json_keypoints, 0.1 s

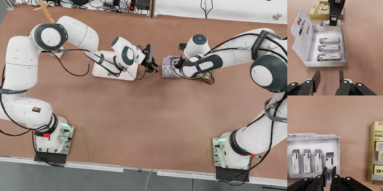R 460 -223 60, 14 1 -99, 3 -100 -1, 14. L 462 -55 45, -1 -71 -70, -100 -1 2, 40. Camera -210 -8 1085, 41 2 -91, 9 -100 2
{"right": {"points": [444.2, -224.5, 179.0, 459.9, -206.0, 60.2, 461.0, -239.6, 59.9]}, "left": {"points": [463.6, 30.6, 129.5, 432.1, -55.3, 46.2, 492.4, -54.8, 44.7]}}

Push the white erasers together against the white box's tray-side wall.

{"right": {"points": [452.6, -221.3, 157.7, 467.1, -207.9, 38.9, 467.5, -227.9, 38.4]}, "left": {"points": [466.5, 13.8, 109.7, 438.5, -71.8, 25.0, 498.7, -70.4, 25.0]}}
